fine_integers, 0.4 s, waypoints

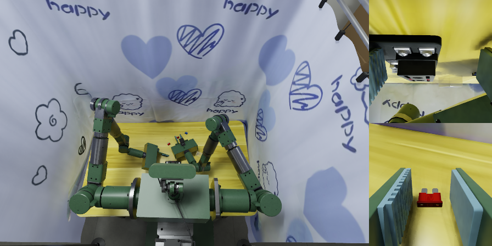R 447 17 22, 84 39 -37, 42 -91 0, 28. L 280 87 21, 0 -80 -60, 100 0 -1, 66. Camera -158 -47 1252, 50 2 -86, 3 -100 -1
44739,1686,2163,-23633,-5169,-16024,2840,27977,8695,2143,16615,16687,-8411,6617

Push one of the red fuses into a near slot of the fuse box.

44766,1671,1614,-23616,-5178,-15990,2359,27939,8837,1944,16842,16683,-8202,6646
